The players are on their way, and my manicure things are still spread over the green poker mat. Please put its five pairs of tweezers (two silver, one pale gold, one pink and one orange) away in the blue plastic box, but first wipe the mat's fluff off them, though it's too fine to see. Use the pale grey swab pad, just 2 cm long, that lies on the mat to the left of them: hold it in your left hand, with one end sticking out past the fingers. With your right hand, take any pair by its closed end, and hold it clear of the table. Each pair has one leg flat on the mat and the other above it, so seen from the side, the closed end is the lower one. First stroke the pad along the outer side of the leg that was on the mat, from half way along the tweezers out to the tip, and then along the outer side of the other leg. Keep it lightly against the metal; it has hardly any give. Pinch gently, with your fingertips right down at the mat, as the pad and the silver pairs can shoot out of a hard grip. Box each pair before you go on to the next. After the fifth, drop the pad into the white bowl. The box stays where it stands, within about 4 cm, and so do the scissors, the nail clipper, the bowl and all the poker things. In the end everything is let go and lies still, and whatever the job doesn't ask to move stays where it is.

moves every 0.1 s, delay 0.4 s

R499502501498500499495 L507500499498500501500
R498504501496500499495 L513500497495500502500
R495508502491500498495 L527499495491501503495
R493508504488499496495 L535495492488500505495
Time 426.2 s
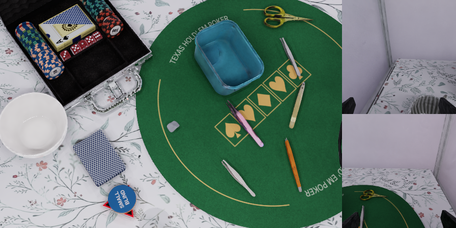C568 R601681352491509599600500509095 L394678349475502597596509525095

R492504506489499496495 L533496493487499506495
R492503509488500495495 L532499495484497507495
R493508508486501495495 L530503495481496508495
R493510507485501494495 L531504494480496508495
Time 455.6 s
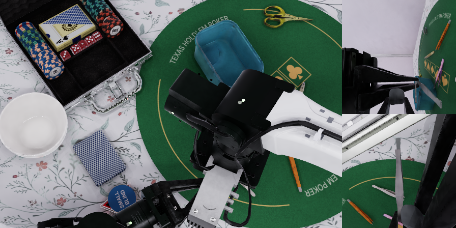C568 R529692301502600491409505541006 L524685297586500551500600501017

R492490497501499503500
R493491498501499503500
R494492499501500503500
R497494498
R499496498
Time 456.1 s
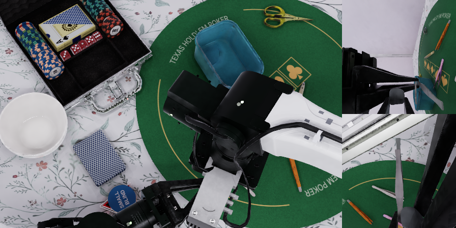C568 R529692301502600492409505540006 L524685297586500551500600501017

R499496498
R500497498
R500499498
hold
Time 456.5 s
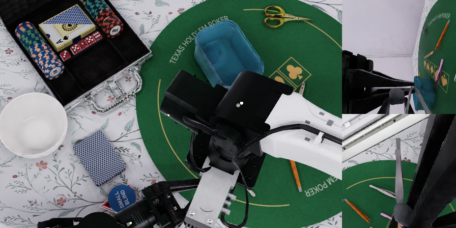C568 R527691301501600493408503540006 L524685297586500551500600501017

hold
hold
R500499499
R500497498500499501500
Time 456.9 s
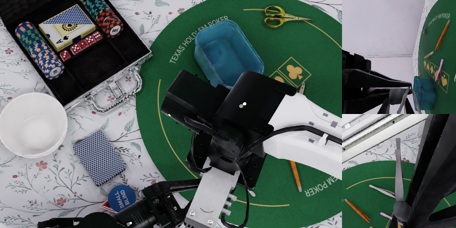C568 R527690301499600493408502540006 L524685296586500551500600501017

R501497500
R502497501500500501500
R504498504500501500500
R505499507500502500500
R507499511500504500500
R509499515500505500500
R511499518500506500500
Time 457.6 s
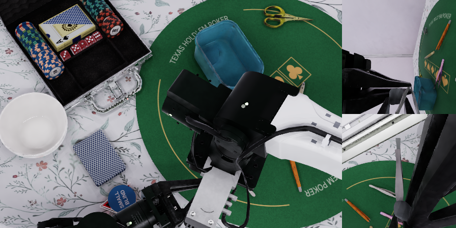C568 R527689301499600494408501540006 L524685296586500551500600501017

R514499521501507500500 L501502500
R515498522501507500500 L501503500
R515498521502507499500 L501503500
R515498520502507499500 L501503500
R515498519502507499500 L501503500
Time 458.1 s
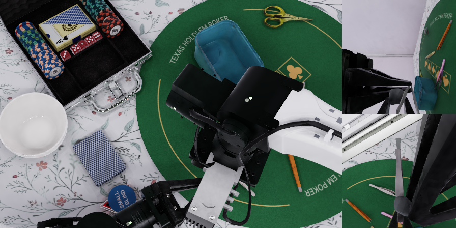C568 R528689302498600492410501543006 L523684297586499551501600501017

R515498519502506500500 L501503500
R515497517502506500500 L501503500
R514497515502505500500 L501503500
R513498513502505499500 L501502500
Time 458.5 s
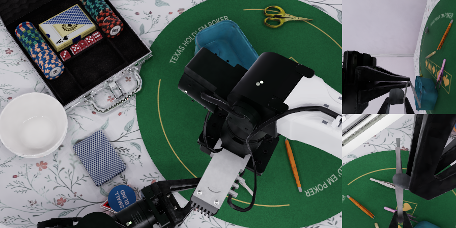C568 R531689307497600492413501549006 L523684297586499551501600501017

R513500512501504499500 L501502499
R513502512501504498500 L501502499
R513502511501504498500
R510502509501503498500
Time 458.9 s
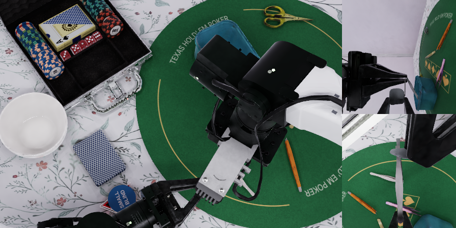C568 R534688310496600493415500553006 L523685297586499551501600501017

R509502507 L501498500
R508502506
R508502506
R508502506 L500498500
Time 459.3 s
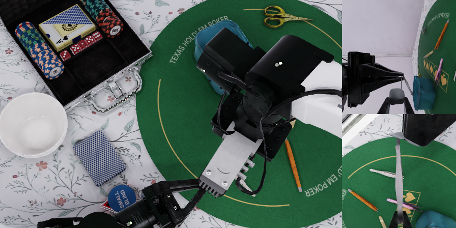C568 R536688312496600494417500556006 L523686297586501551499600500017

R508502506
R507502505
R506502503
R504502501
R502502500
R502502499
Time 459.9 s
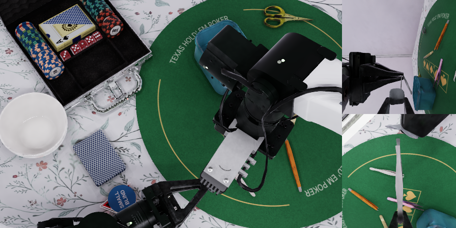C568 R536688313495600494418500557006 L524686296586501551499600500017

R502502499
R501502499
R501502499
R501502499
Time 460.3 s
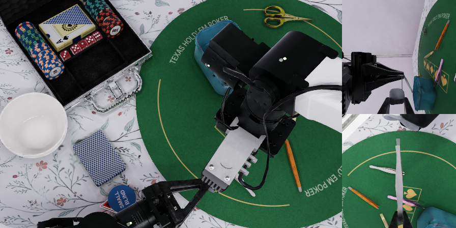C568 R537688314496600494418500557006 L524685296586500551499600501017

hold
hold
hold
hold
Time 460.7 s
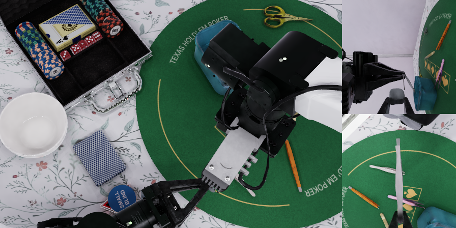C568 R537688314496600495418500557006 L524685296586500551500600501017

hold
R500500501500502500500
R501500502500505500500
R502500506500512500500
R503500509500519500500
R502501514500525499500
R501502517500528499500
R498503521500530499500
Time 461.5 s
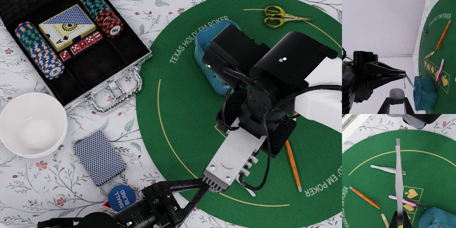C568 R538688314497600494419501558006 L524685296586500551500600501017

R495504525500530499500
R494506527500531499500
R495507526500531499500
R495507526500531499500
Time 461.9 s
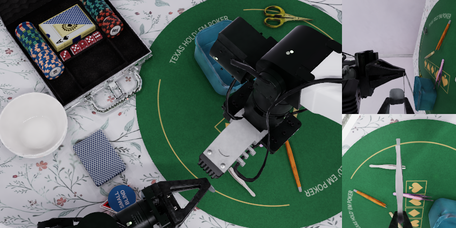C568 R540688316497600494430502571006 L524685296586500551500600501017

R494506527501531499500
R494506527501531500500
R495507527500531499500
R495506527500531500500
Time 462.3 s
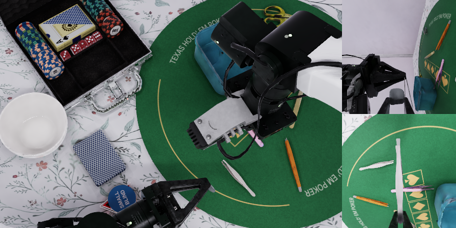C568 R540689323496600496455502589006 L524685296586500551500600501017

R495506528500532500500
R496507526500532500500
R496507525500532499500
R496507526500531499500
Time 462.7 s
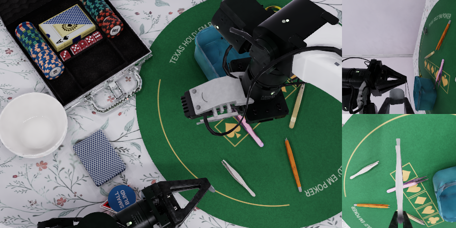C568 R540690329496600497477502597006 L524685296586500551500600501017

R496508526500531499500
R497508525500531500500
R498508525499532500500
R498508525499532500500
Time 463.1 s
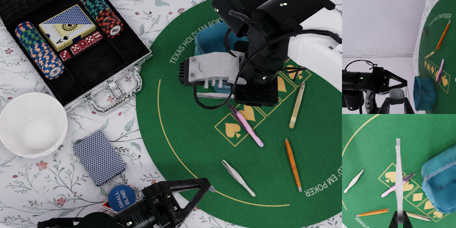C568 R540691337495600499509501600006 L524685296586500551500600501017

R497508526500532500500
R497509525500531500500
R498509525499531500500
R498509525499531500500
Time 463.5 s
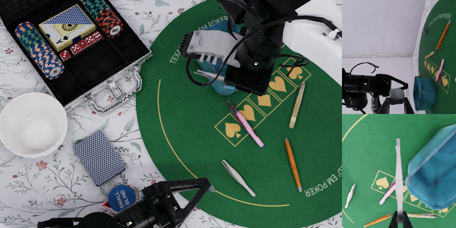C568 R540692342495600500532502595006 L524685296586500551500600501017

R499510525499531500500
R499519519498526499500
R498526515497520499500
R498536510496513498500
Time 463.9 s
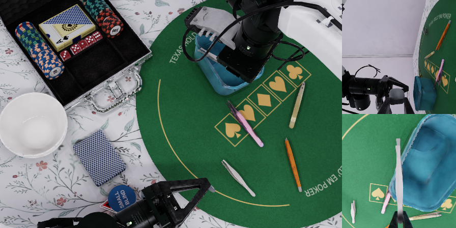C568 R539693350494600502560502580006 L524685296586500551500600501017

R497542509496508498500
R496542508497505499500
R496542507498504500500
R497536506498503500500
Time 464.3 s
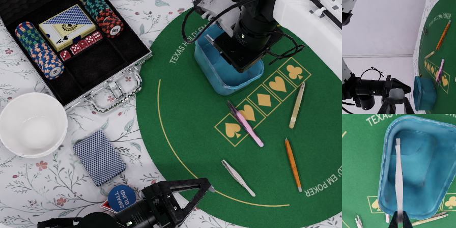C568 R540696354495600501575503566006 L524685296586500551500600501017

R496529506499503500500
R496521506
R496516505
R497515503
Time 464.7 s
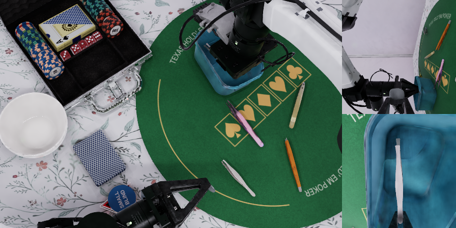C568 R540706354498600497578504562006 L524685296586500551500600501017

R497514502
R497514502499502500514
R497514502499502500509
R498513501499502500506
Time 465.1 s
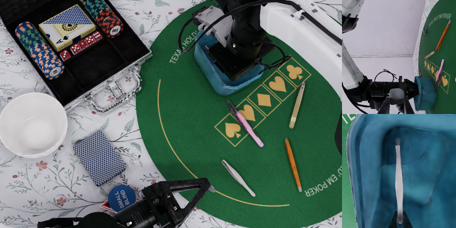C568 R540709355497600497579504561006 L524685296586500551500600501017

R498510500
R499504500
hold
hold
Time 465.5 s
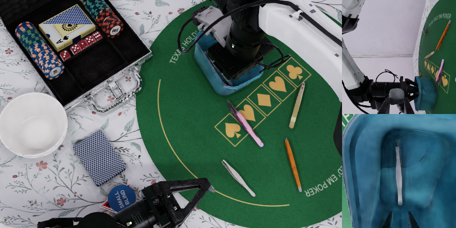C568 R540711355497600497579504561017 L524685296586500551500600501017

R499493500
R499487500
R499470500503499501500
R499454501505499501500
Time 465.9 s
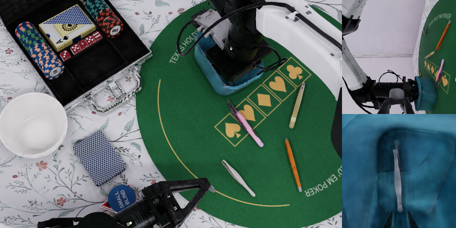C568 R540713355498600497580504559016 L524685296586500551500600501017

R500447491506499501500
R501440482507499502500
R504448468506499502505
R505460456505498501505
R503474455504497500500
R500487457504497500500
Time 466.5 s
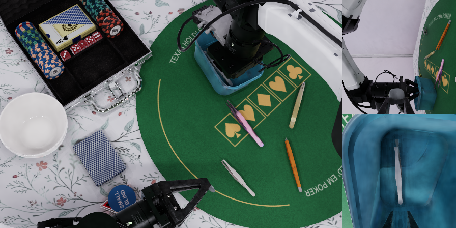C568 R540708355497600497580504559016 L524685296586500551500600501017

R498493462505497500500
R499494469506498501500
R499495470507498501500
R499498471507498502500
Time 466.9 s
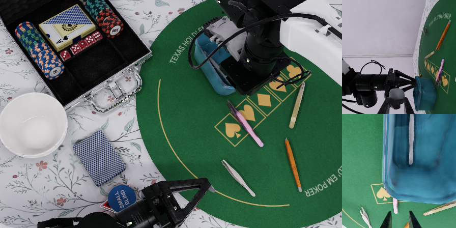C568 R543700341498600496580504560020 L524685296586500551500600501017

R499497478507498502500
R499500476506497501500
R498502474506497501500
R499501477506498501500
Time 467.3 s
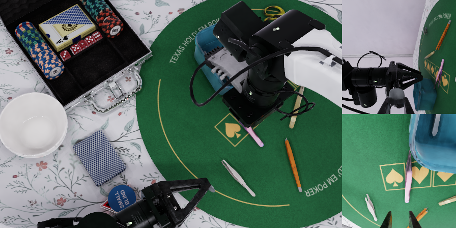C568 R545702329499600496579503561020 L524685296586500551500600501017

R499501473505498501500
R498500476506498502500
R499501478505498502500
R499500479505498502500
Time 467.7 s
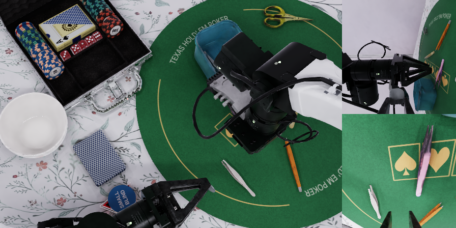C568 R547706319500600496578503563020 L524685296586500551500600501017

R498499485505499502500
R498499487505499502500
R497498489505499501500
R497497491505499501500
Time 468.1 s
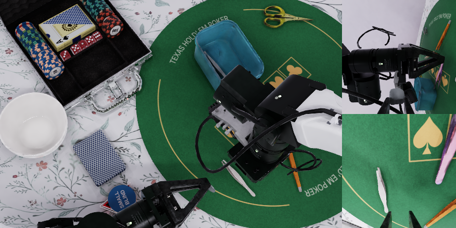C568 R548709310501600495577502564020 L524685296586500551500600501017

R498495493505498501500
R499495494504498501500
R500495494504499501500
R499495494504499501500
